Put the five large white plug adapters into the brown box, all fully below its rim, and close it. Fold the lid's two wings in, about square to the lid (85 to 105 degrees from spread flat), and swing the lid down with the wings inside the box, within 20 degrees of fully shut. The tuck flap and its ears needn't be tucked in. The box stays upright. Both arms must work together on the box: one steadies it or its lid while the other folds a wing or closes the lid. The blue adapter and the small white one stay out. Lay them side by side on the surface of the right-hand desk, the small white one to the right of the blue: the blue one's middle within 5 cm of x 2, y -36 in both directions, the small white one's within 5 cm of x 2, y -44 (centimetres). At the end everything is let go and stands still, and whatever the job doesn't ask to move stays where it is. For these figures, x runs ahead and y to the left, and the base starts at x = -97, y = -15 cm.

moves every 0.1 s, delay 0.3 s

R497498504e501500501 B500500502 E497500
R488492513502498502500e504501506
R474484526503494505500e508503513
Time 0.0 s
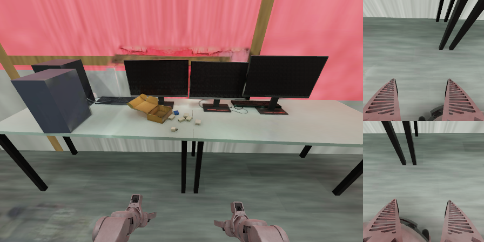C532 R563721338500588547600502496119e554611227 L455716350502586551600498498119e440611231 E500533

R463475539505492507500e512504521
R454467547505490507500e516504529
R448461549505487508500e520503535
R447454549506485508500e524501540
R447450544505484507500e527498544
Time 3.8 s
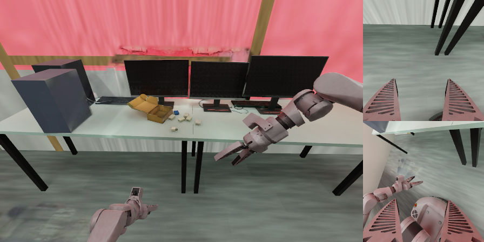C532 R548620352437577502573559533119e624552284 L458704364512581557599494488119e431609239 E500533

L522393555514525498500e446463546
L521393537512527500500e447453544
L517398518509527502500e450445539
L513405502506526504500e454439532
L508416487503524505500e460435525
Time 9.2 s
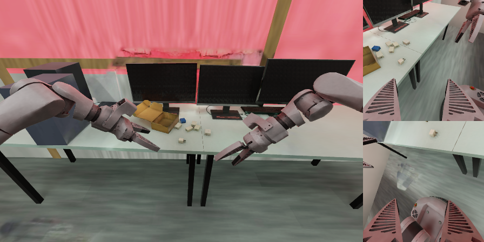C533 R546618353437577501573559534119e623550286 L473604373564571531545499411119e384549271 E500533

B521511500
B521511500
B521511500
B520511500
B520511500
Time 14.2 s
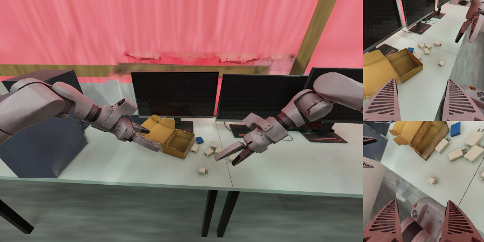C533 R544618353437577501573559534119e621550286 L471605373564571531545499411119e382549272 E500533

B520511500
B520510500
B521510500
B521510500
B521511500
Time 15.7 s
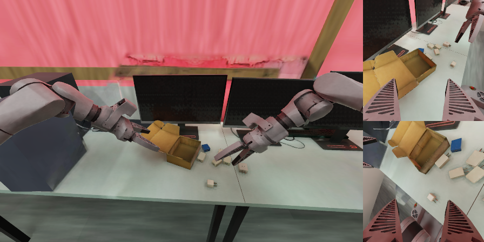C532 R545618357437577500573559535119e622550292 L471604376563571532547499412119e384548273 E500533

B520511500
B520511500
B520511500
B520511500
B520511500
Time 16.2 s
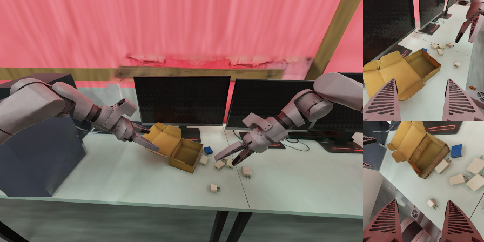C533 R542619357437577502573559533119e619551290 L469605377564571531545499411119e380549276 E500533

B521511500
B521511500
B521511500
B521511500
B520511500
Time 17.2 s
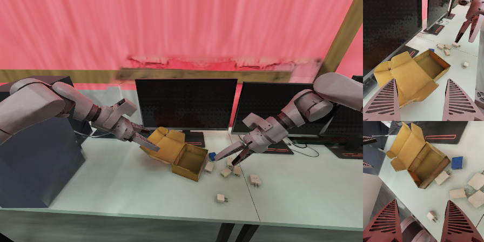C532 R547618349437577502573559533119e624550282 L474604370564571531545499411119e385549269 E500533

B516509500
B512507500
B507505500
B505503500
hold
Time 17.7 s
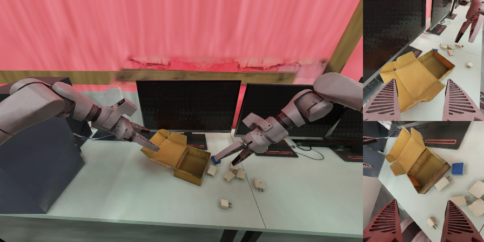C533 R544616353437577501573559534119e621548286 L471602373564571531545499411119e383546271 E500533

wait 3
R498501499500498499500e498499503
R491505496502495497500e496497507
R482509492504490494500e494493510
R475512490507485491500e491489515
R472513489510481489500e488484519
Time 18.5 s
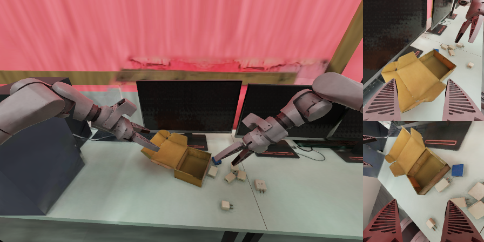C533 R545617351438579500573558536119e621547287 L473602372564571531545499411119e384546271 E500533

R472514486511477488500e487479520
R476514483513475487500e486473521
R481512481514473487500e487468519
R491512481514473486500e487464517
R500511481513473486500e487461515
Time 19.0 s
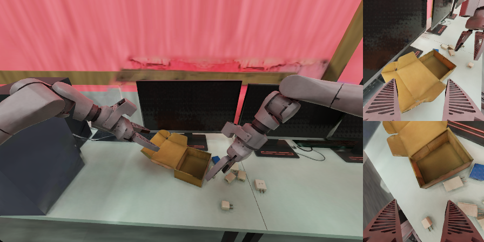C533 R534628341458590492565536567119e617539294 L473602372564571531545499411119e384546271 E500533

R510510483512475486500e488460511
R517507484511477487500e490461507
R520504487509480489500e492464503
R520502489507484492500e494469500
R516501493505489494500e496475499
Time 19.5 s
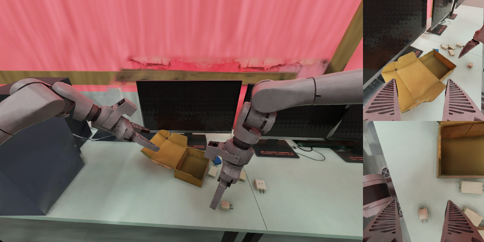C533 R539637329486599497535508594119e612523300 L473602372564571531545499411119e384546271 E500533

R509499497503493496500e496484500
R502498501502497499500e498493500
hold
hold
hold
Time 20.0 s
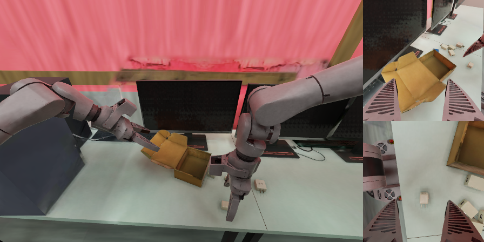C533 R547638325497600502518499598119e610512301 L473602372564571531545499411119e384546271 E500533

hold
hold
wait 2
R500502501500500500479
R501504501500500500479
R501505501500500500469
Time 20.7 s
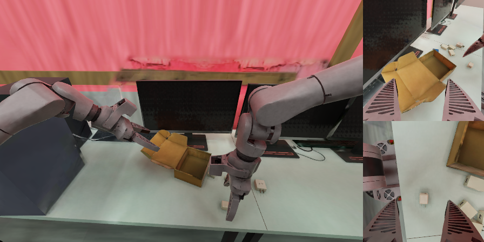C533 R547638325496600502518499598119e610512301 L473602372564571531545499411119e384546271 E500533

R500506500499500500480
R500506500499500500471
R500507499499500500481
R500508498499500500478
R500508498499500500488
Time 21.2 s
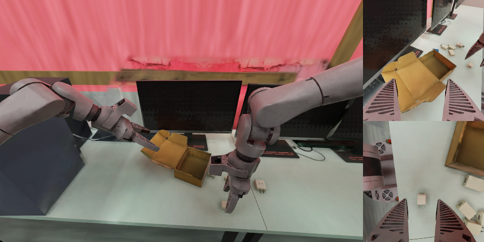C533 R547640327496600503518498598063e610513301 L473602372564571531545499411119e384546271 E500533

R500510498500500499495
R500512498
R499513496
R499512497
R500510497
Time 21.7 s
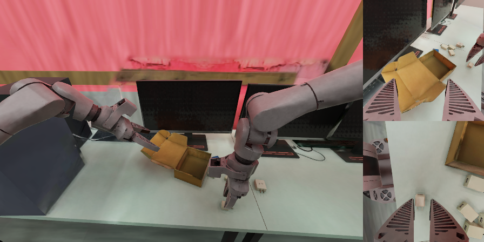C533 R547644328497600503518497598040e609515302 L473602372564571531545499411119e384546271 E500533

R500508498
R500505498499500500460
R500502499499500500460
R500500498499500500476
R500499497499500500476
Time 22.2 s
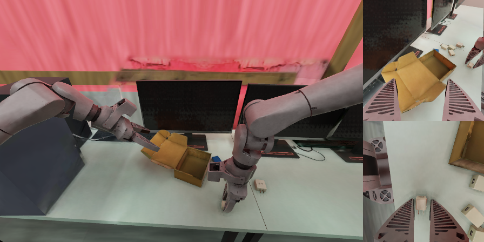C533 R547648327497600503518498598025e608517303 L473602372564571531545499411119e384546271 E500533

R500499498500501500476
R500494498
R500488498
R501484499
R500483500
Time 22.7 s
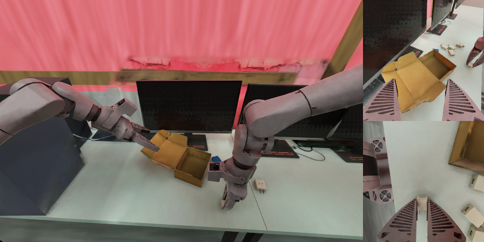C533 R547647327497600503519498598025e608517303 L473602372564571531545499411119e384546271 E500533

R500485500
R500491499
R500496498
R500498498
R500498499
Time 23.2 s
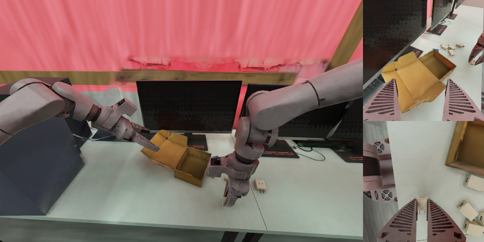C533 R547641327497600503519498598025e609514302 L473602372564571531545499411119e384546271 E500533

R500498499
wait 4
R499500505500500501490e501500499
R496500518502502504490e504501496
R493500539504505508490e509502493
R496499556506506510490e512504490
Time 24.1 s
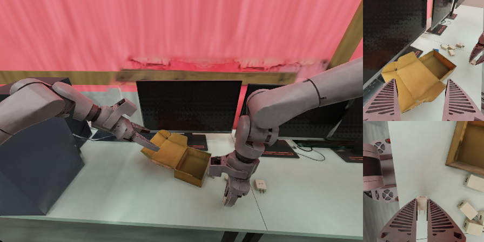C533 R547640327497600502519499598025e610514301 L473602372564571531545499411119e384546271 E500533

R504495570508506512490e515505487
R516492577509505512490e518506484
R532488579510503510490e519507482
R551488572510500508490e520507479
R570490557509497504490e520508477
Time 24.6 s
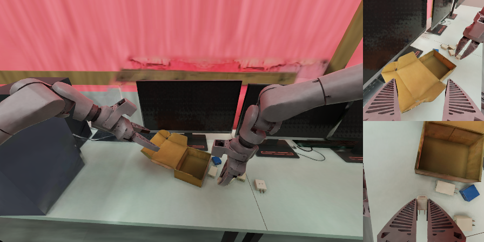C533 R548639356480597514528492596025e615515296 L473602372564571531545499411119e384546271 E500533

R585493539506494499490e519509477
R597499516502492495490e517510477
R606506494499492492490e516510476
R608509474495492490490e515509477
R603510459492492489490e512509479
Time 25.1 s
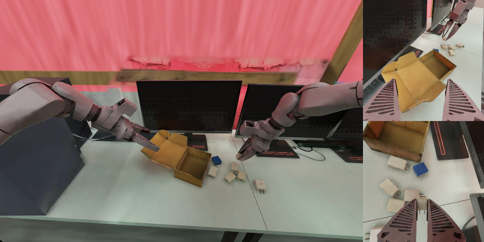C533 R586635380476594523520481596025e624519286 L472602372564571531545499411119e384546271 E500533

R595510451490493489490e510508482
R579508450490494491490e507507485
R560505457491496493490e505505488
R535503472494498496490e503503493
R514503487498499498490e501501497
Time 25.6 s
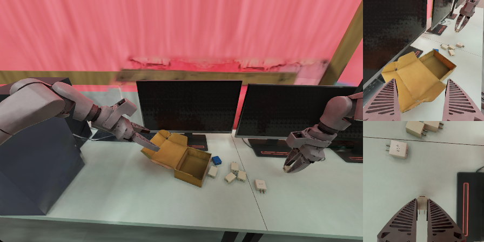C533 R636639359492599507504494600025e629523276 L473602372564571531545499411119e384546271 E500533

R504503494
R501501498
R502501499
R502502498
R501502498
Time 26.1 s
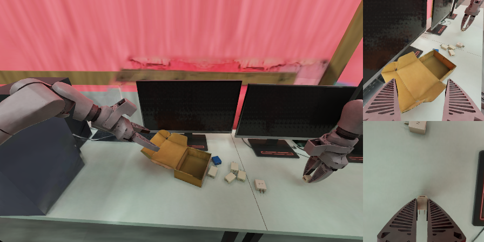C533 R644640352496600502503498600025e630524274 L473602372564571531545499411119e384546271 E500533

R501501498
hold
hold
R499506499
R498511500499499500490
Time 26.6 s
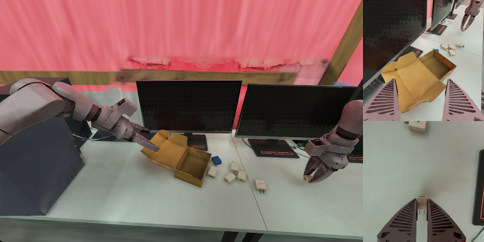C533 R645640352496600502503498600025e630524274 L473602372564571531545499411119e384546271 E500533

R498508500
R497507502
R497508503
R497509502
R497506502
R497504502
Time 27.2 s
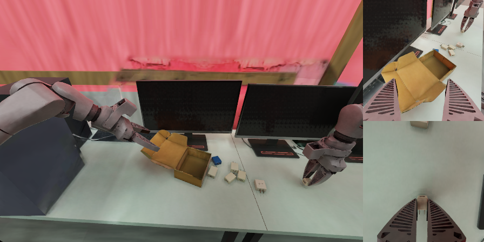C533 R645645351497600501502499600025e630526275 L473602372564571531545499411119e384546271 E500533

R496504503
R496502503501500501514
R497501503501500501511
R497501502500500501510
R497499501
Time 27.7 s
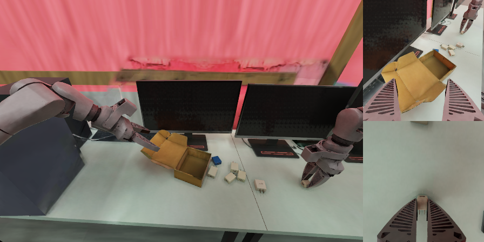C533 R645648352497600501502499600025e629527276 L473602372564571531545499411119e384546271 E500533

R497498502
R497498502
R498499502
R499493501500496500507
R499488500500492500507
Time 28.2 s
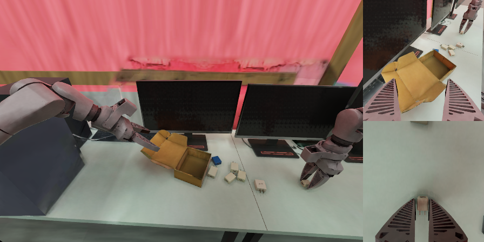C533 R644648352496600501502499600033e629527277 L473602372564571531545499411119e384546271 E500533

R501485501501491501500
R502488499500486501510
R503491498500482501510
R501493499500482501512
R501495500499485501508
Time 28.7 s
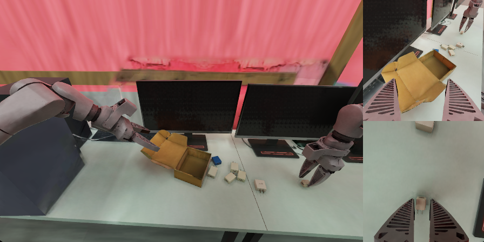C533 R644643352494600501487499599043e629527277 L473602372564571531545499411119e384546271 E500533

R501498500499492500505
R502501498
R502501498
R502501498
R502501498
